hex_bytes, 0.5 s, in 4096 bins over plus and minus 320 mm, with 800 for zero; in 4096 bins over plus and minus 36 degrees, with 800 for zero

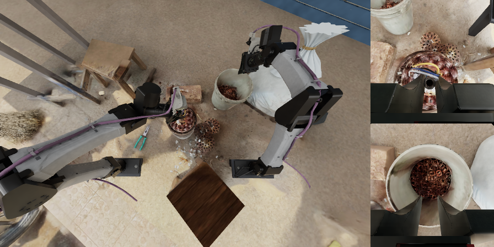R 348 546 463, -7 84 54, 99 0 13, 30. L -12 483 159, 86 49 12, 18 -7 -98, 16. Camera 884, 0 97 24, 100 0 0

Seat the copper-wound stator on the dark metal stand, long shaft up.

800800800800800800A6687084D7D07438B484FA80
